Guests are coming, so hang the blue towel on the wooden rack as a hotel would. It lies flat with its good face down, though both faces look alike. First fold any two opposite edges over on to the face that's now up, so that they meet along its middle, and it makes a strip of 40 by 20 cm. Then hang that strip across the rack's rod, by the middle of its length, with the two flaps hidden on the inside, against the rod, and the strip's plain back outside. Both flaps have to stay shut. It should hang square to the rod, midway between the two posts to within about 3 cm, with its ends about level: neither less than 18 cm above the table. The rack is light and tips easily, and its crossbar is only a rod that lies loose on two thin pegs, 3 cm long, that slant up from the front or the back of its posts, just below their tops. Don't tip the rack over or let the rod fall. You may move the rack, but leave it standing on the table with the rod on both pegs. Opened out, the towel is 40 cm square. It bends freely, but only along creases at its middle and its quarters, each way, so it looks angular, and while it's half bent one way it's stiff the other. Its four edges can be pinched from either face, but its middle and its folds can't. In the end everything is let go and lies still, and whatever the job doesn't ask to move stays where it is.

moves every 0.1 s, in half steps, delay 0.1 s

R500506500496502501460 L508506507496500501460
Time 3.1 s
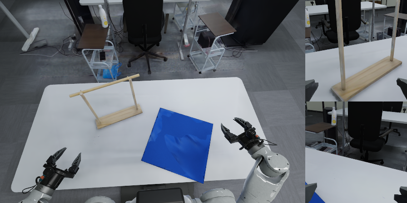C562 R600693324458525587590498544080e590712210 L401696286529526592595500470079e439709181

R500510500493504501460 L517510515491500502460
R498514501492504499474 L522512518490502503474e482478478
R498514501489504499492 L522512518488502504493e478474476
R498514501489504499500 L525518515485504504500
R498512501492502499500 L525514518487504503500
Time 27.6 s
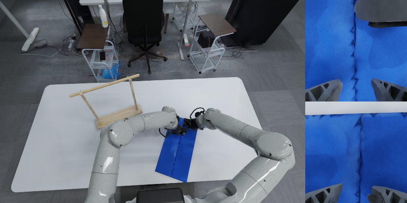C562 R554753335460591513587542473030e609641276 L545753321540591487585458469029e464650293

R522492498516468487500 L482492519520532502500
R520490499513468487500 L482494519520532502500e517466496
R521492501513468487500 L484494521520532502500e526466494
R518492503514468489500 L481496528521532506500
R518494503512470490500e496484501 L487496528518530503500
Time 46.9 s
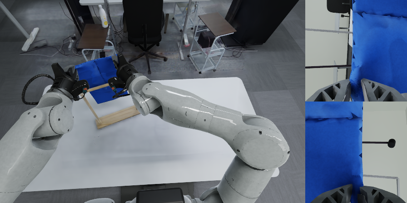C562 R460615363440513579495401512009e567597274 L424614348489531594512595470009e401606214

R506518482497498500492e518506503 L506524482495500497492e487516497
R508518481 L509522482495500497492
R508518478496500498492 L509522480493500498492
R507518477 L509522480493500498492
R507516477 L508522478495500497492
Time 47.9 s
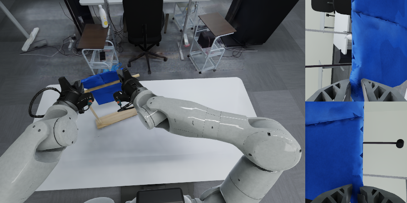C562 R463625353440517578493402516009e573598274 L428624339490541591516591461009e399609209

R507516477 L508522478492500496492
R507516477497500500492 L508522478492500496492
R508518475 L509522480492500496492
R508514475 L509522480495500497492
R508518478497500500492 L509524480492500496492
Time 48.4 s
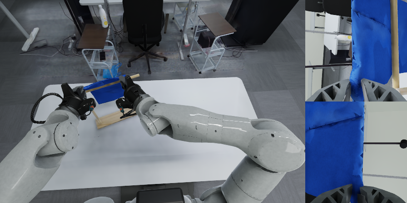C562 R466630348440519578493402518009e576599273 L430629334491546588518588456009e399611207

R506520479496500498492 L509526480491500495492
R506518479 L508524481492500496492
R506518479497500500492 L508526481492502496492e509494485
R506520479 L508526481491502495492e510492484
R506518479497498500492 L508524481489500496492
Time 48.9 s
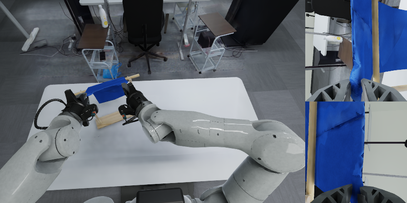C562 R468636343441521578492402520009e578599273 L432635329493553585521584450009e399611205

R505522481496498498492 L508526481489500496492
R505522483496500498492 L507526484490500498492
R505524483 L507530484489500496492
R506526482496500501492 L507530484488500494492
R506526482494500499492 L507530484488500494492
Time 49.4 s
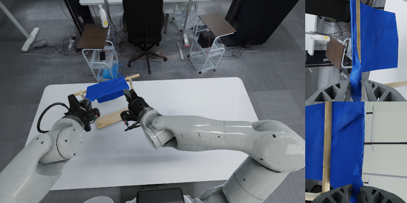C562 R469641339441524577491403523009e580601273 L434640325495560580523579443009e400611203

R506522485 L506528485489500496492e509490492
R504524486497498500492 L506530488492500496492e511490491
R504528489496498498492 L504530489492500496492
R504530489 L504532489489502496492
R504528489497500500492 L505532491489502496492
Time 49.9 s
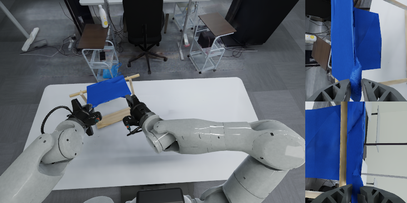C562 R470648336441527576489404526009e580602275 L435647322497566575526573437009e401610202

R504530489e492496499 L505532491489500496492
R502530490496500498492e490492498 L507532489491500495492
R502530493 L505534491492500496492
R502528493 L504534492492500496492e504494502
R502532493 L505536493491502495492e505492503
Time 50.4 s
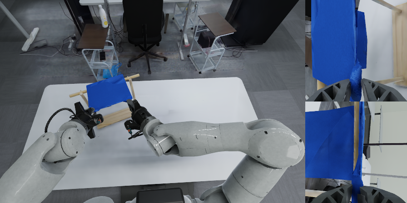C562 R471655334441528576489404527009e579602276 L436654320499571570528568432009e401610203

R501532494497500500492 L502536493490502498492
R501532494 L502536493490500498492
R502530496e487500506 L505536493492500496492
R502532496e484498505 L503536495492500496492
R502530499 L502536496492500496492
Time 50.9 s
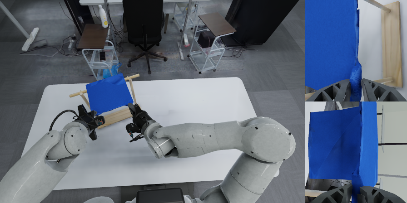C562 R471662333441529575489405528009e577605279 L436661319500575566529563428009e401609205

R500532500 L503536497493500498492
R500532500 L503536497495502497492
R502532499502500499492 L503536497493502495492
R502532499 L502536496492500496492
R500534500501500502492 L503534497493500498492
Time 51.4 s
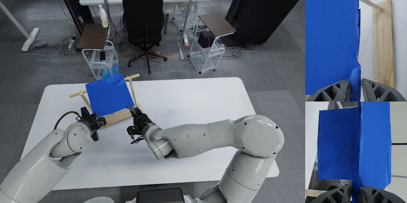C562 R471670333441528576489404527009e574607282 L436669320502578563530559426009e399610208

R500532503501500502492 L502534499
R500534503503500500492e479512515 L500536500
R498532504e476512515 L501534502
R498532504503500500492 L501534502496500498492e499498514
R497530503 L500534500e499498514
